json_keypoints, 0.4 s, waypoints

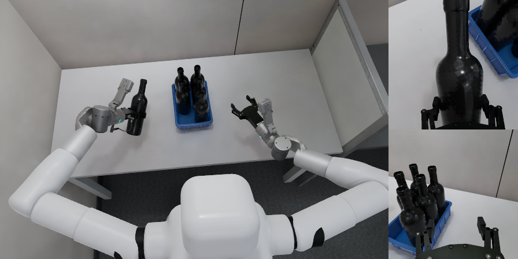R 512 -166 247, 89 43 -17, 43 -90 0, 69. L 536 281 186, 51 -30 -81, -42 -90 7, 67. Camera -23 44 1222, 40 -1 -91, -7 -100 -2
{"right": {"points": [405.7, -217.6, 267.2, 493.0, -126.2, 247.2, 531.6, -206.5, 247.1]}, "left": {"points": [474.5, 316.6, 283.1, 517.4, 241.3, 189.3, 554.1, 320.1, 183.4]}}

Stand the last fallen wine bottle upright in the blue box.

{"right": {"points": [404.7, -218.2, 265.0, 491.5, -126.2, 243.9, 530.7, -207.7, 243.8]}, "left": {"points": [438.6, 259.5, 257.9, 515.6, 182.0, 203.1, 539.7, 221.8, 200.4]}}
